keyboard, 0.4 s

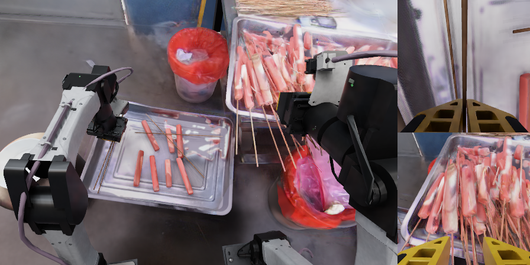R 206 360 281, -6 52 85, 100 0 7, 27. L -215 679 349, 0 100 0, 99 0 -17, 1. Camera 996, 6 87 49, 100 -6 0

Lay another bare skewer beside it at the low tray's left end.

L> f13 s1 x1
